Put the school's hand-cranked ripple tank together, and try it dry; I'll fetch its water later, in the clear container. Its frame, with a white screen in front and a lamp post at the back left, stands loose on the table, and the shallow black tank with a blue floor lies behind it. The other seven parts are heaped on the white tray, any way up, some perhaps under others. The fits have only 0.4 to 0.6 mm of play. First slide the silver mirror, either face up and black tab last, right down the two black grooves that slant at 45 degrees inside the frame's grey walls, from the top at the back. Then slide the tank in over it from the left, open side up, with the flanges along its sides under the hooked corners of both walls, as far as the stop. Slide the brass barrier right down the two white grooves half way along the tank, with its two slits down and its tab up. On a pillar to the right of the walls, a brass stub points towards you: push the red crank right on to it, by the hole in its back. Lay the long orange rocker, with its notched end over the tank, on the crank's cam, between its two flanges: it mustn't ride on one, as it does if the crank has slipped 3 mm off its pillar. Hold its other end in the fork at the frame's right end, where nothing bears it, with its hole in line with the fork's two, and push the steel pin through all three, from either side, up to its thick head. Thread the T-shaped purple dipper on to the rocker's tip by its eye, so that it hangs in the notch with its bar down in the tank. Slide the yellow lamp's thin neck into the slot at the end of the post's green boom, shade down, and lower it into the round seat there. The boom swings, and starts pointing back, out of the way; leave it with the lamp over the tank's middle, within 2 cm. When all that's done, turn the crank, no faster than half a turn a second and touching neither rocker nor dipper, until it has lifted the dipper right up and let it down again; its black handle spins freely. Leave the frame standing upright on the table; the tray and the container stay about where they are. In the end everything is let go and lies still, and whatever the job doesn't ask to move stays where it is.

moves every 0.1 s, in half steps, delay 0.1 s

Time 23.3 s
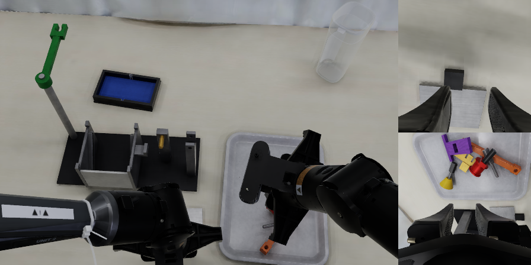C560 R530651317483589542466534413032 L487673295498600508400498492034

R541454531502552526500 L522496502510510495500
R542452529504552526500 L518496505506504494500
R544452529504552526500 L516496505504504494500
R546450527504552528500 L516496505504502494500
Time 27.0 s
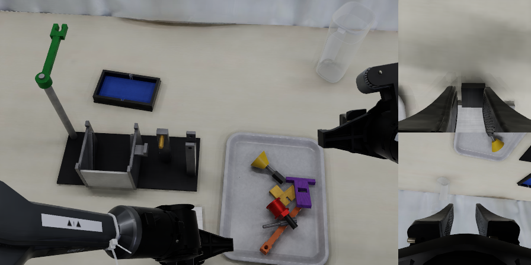C560 R556623329494575566401502489032 L492681296501599515400501500017

L496510500
L496510500
L496510500
L496510500
L496510500
L496510500
L496510500
L496510500
L496510500
L496510500
L496510500
L496510500
L496510500
L496510500
L496510500
L496510500
L496510500
L496510500
L496510500
L496510500498500500525
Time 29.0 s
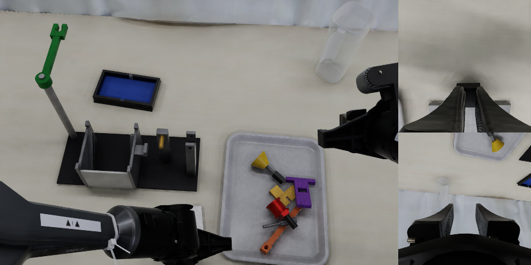C560 R556623329494575566401502489032 L492681296501599515400501500010

L496510500498500500525
L492510499498500504515
L482512499499500508500
L480512498497500508500
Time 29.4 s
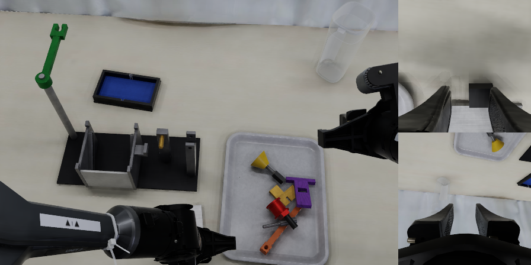C560 R556623329494575566401502489032 L495681296505599516400505500034

L480512498497498508500
L480512498497500510500
L481490493499500508500
L483470489499500508500
L481452487499500508500
L487436487
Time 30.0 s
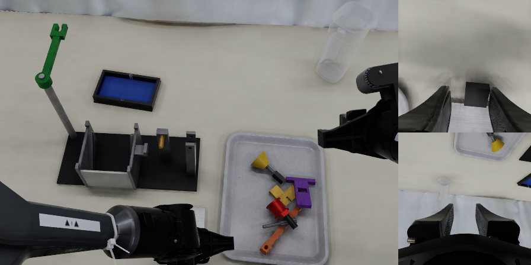C560 R556623329494575566401502489032 L493680296502599515400502500035

L499444488
L507460489
L509474491
L510478493
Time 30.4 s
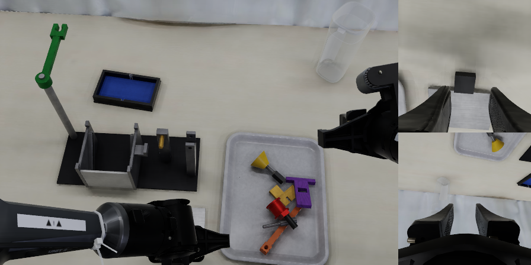C560 R556623329494575566401502489032 L491676296499599515400500499035

L510478493
L510482495
L506490496
L502496498
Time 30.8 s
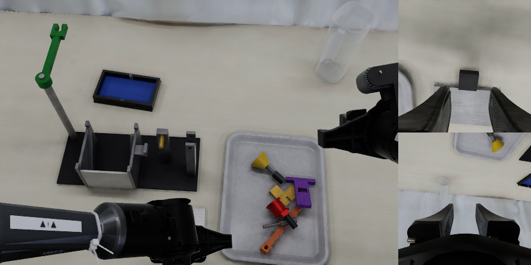C560 R556623329494575566401502489032 L492673295501599515400501500035

hold
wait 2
L498514504498506502500
L497530510498510502500
L499542512500510500500
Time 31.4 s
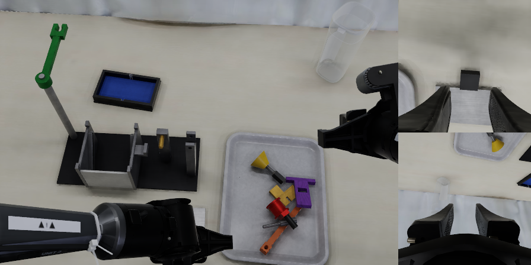C560 R556623329494575566401502489032 L492673295501599515400501502035

L497552512
L497552512
L495546510
L495536510
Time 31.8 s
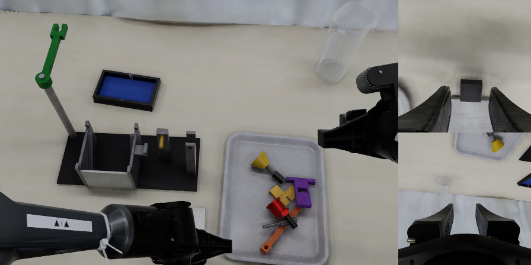C560 R556623329494575566401502489032 L492679295502599514400501505035

L495530508
L495522508
L493518509
L492516507
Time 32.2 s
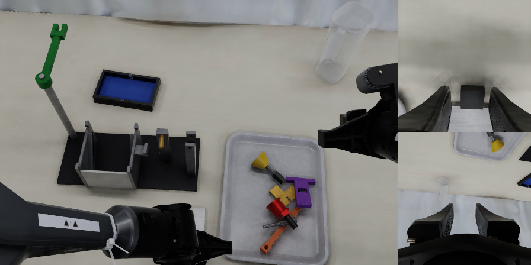C560 R556623329494575566401502489032 L492681296502599514400501506035

L492516507
L492514507500498502475
L492514507500498502475
L494512504500498502486
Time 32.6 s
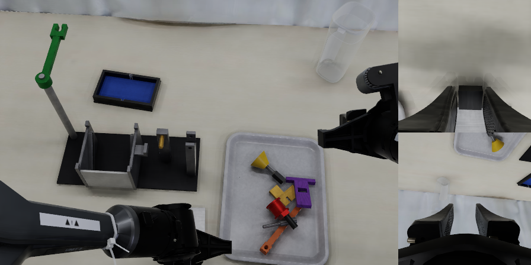C560 R556623329494575566401502489032 L492682296502599514400501506024

L494510504500498502489
L494510502500500502489
L494508502500500502489
L494508500
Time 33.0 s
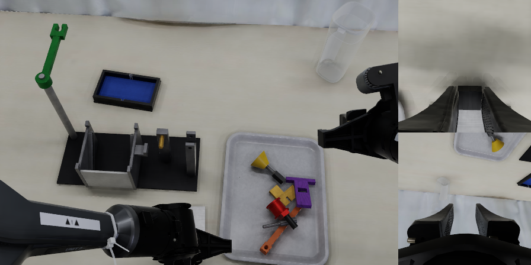C560 R556623329494575566401502489032 L492682296502599515400501505022

L494508500
L494508500
L494508500
L494508500
L494508500
L494508500
L494508500
L494508500
L494508500
L494508500
L494508500
L494508500
L494508500
L494508500
L494496500
L496486500
L496470498
L498454496
L496422500498496500490
L502396504500490496490
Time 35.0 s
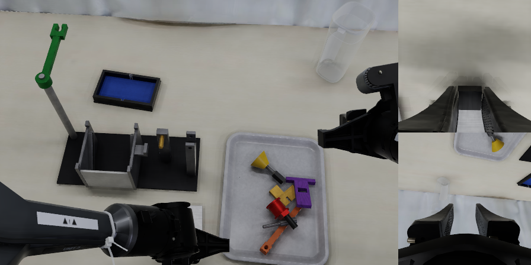C560 R556623329494575566401502489032 L491680296500599515400499505022

L501396512499464492490
L497408518499442488490
L492424521497424486490
L490430523497418484490
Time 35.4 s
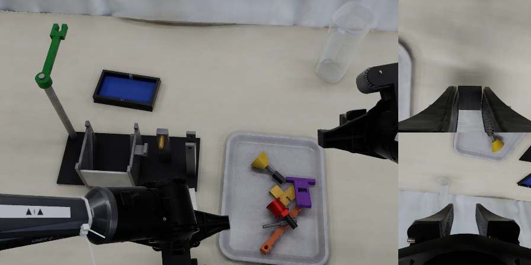C560 R556623329494575566401502489032 L490667300500599515401502485022

L490432527499418484490
L492432531499418484490
L495436542503418482490
L496440552504418480490
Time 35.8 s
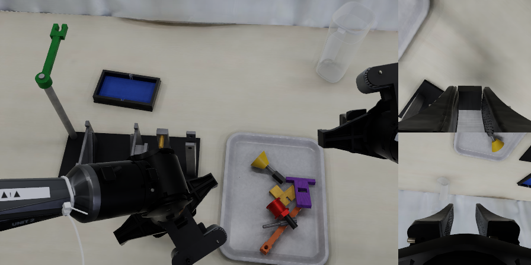C560 R556623329494575566401502489032 L488660305499599516418508444022

L494444559506420479490
L493444565508420479490
L491442567508420479490
L487442569510420479490
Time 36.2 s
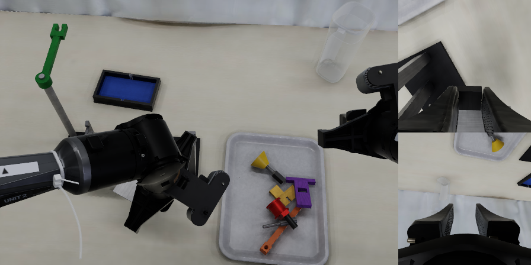C560 R556623329494575566401502489032 L487655315501598519452517414022

L483442569510420477490
L479444570510422477490
L477442568510422477490
L475440568512422477490
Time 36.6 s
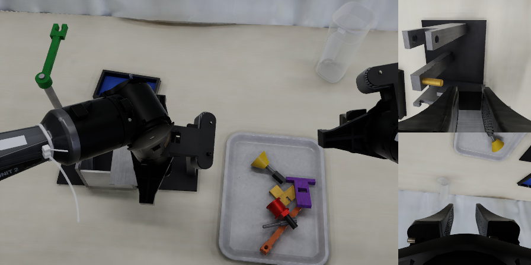C560 R556623329494575566401502489032 L484650327501597524496524403022

L471440566512420477490
L467442567512420475490
L465442565512422475490
L463442563512422475490
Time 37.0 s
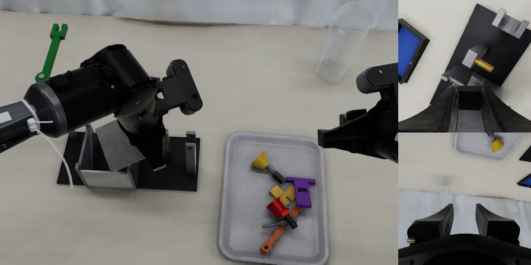C560 R556623329494575566401502489032 L479645338500596529535528411022

L459440561512422473490
L456442560512422473490
L453452566516424473490
L453460572520426470490
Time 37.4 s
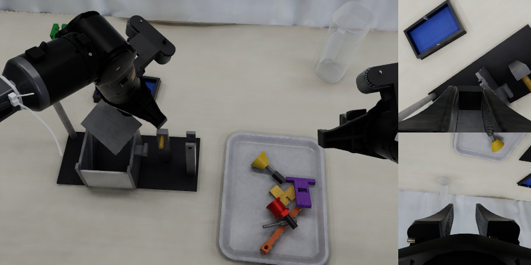C560 R556623329494575566401502489032 L471638350497594535577525441022

L459496591526432468490
L468526611533440465490
L483534588530460474490
L492530555521476480490
